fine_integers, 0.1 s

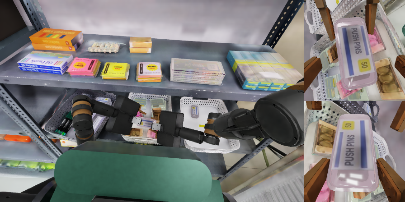R 378 -13 132, 52 68 -51, 74 -6 67, 44. L 373 42 152, 32 -61 -73, -79 26 -56, 72. Camera -15 -17 697, 69 2 -72, 7 -100 4
37785,-1302,13244,-16746,-21462,-15444,4433,37273,4229,15220,14975,-24515,11434,7154

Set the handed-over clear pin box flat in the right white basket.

37812,-1309,13266,-16736,-21474,-15454,3028,37173,4232,15526,14904,-24445,11518,7200
